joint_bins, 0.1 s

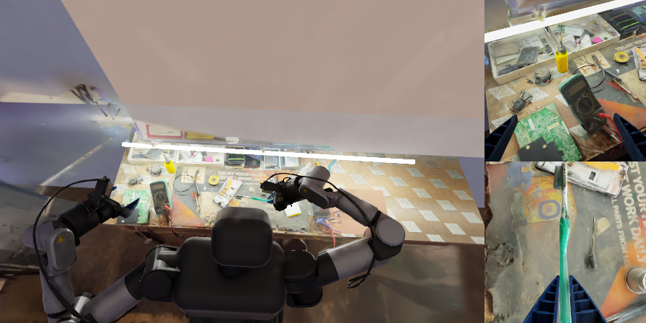R joints -69 -91 53 -126 68 -60 57, 314 -137 57, 7 49 -87, 100 -10 2, 10. L joints 45 59 89 -123 -56 -80 -68, 245 409 226, 74 -31 -60, -39 -92 0, 101. Camera -83 -42 1116, 48 3 -88, 5 -100 0

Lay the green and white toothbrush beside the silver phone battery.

138 107 128 122 112 132 104 0 128 128 128 128 128 128 128 255
